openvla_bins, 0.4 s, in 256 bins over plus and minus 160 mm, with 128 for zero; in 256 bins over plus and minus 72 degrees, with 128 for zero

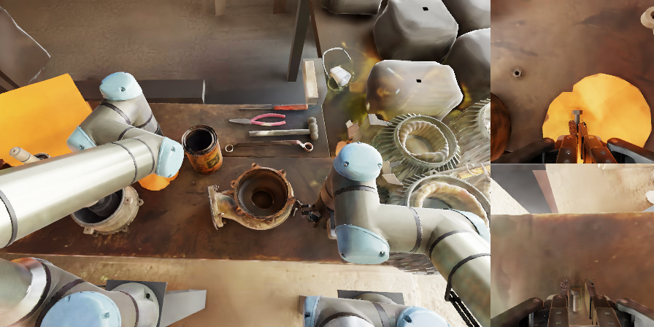R 208 163 713, 2 54 84, -100 -5 6, 21. L -252 3 813, 5 54 84, -98 18 -5, 5. Camera 755, -3 -43 -90

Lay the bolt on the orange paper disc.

129 133 136 128 129 130 62 128 127 127 128 128 128 50
